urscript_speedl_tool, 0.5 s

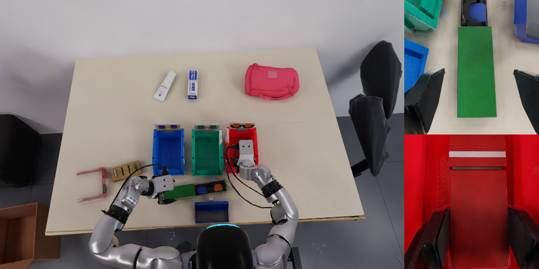R 159 1007 350, 2 80 60, 100 -3 1, 45. L -105 960 208, 68 73 9, 13 0 -99, 65. Camera 1035, 0 91 41, 100 0 0

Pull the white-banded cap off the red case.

speedl(in_tool([0.039, 0.002, -0.087, 0.01, 0.17, -0.01]), a=5) # right
rq_move(255) # right
speedl(in_tool([0.169, 0.011, -0.010, -0.11, 0.23, 0.10]), a=5) # left
rq_move(48) # left
